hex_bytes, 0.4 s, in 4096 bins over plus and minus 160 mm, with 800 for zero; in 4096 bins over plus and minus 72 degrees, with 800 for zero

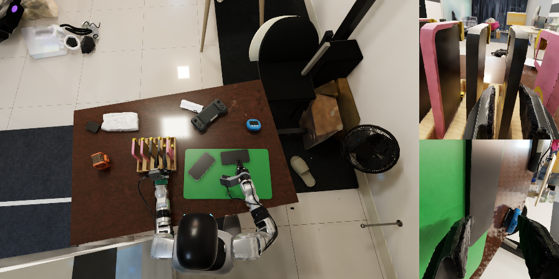R 128 1100 280, -18 54 83, -11 -84 52, 44. L -250 1051 303, -8 -12 99, 100 -1 8, 26. Camera 1151, -1 94 35, 100 1 0

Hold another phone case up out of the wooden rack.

7FF95F6F28008008006AD81C77372E81A80880DA9F
